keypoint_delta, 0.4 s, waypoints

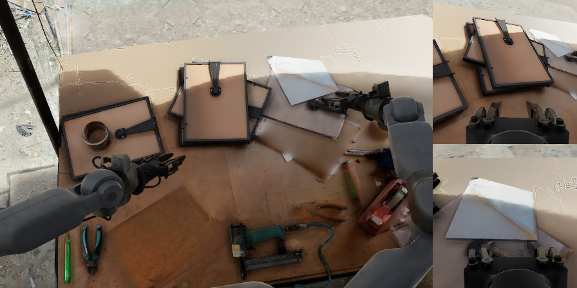R 386 1182 647, -41 72 56, 89 16 44, 62. L -115 1081 395, 51 65 56, 86 -41 -31, 45. Camera 1207, 0 93 37, 100 0 0

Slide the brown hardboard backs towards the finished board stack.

R518503453489510457482512485 L571506490495504500504508486
